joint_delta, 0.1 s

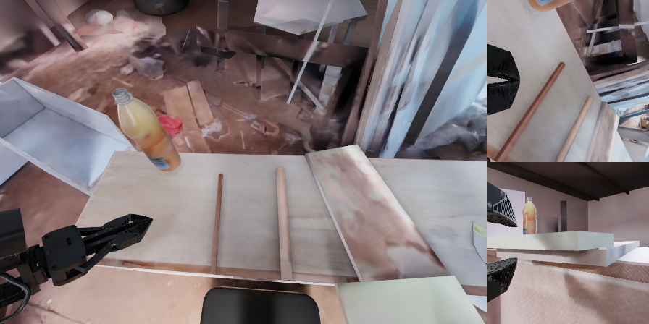R joints -5 -67 107 -74 -146 -15 99, 95 -352 24, 76 65 0, -1 0 -100, 42. L joints 65 38 38 -137 29 14 -38, 275 280 132, 59 -59 -56, -71 -71 0, 0. Camera 170 24 560, 55 8 -83, 7 -100 -6

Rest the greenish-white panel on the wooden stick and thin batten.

R485491496471509490475498
